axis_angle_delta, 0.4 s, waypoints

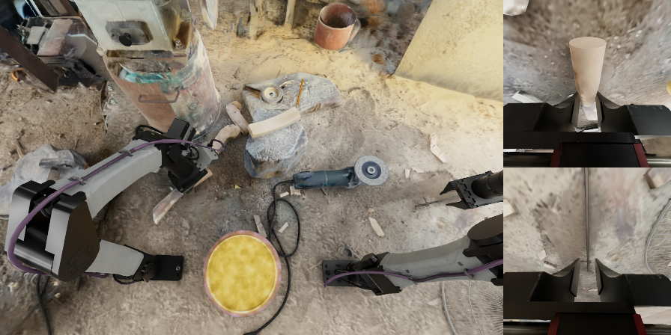R 224 -607 46, 3 -23 -97, -97 -22 2, 31. L 250 225 21, -3 -14 -99, -78 -61 11, 31. Camera 66 -3 704, 35 2 -94, 3 -100 -1

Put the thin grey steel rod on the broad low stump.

right position: 0.2 -1.4 -2.7; rotation: -0.37 -0.65 0.66 1.8; gripper: 3.0
left position: 0.3 5.0 7.0; rotation: -0.07 -0.33 0.94 26.9; gripper: 2.1
